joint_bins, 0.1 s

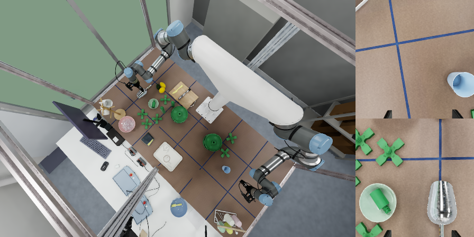R joints 87 -101 107 -88 140 9, 428 -742 236, 4 11 -99, -1 -99 -11, 88. L joints -82 -82 -108 -91 -134 -3, 448 735 241, 3 1 -100, -18 -98 -2, 88. Camera 554 -51 1503, -13 -12 -98, -67 74 0

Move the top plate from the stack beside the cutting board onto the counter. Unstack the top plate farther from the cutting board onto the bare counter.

116 127 136 132 122 144 255 139 129 120 126 131 112 255
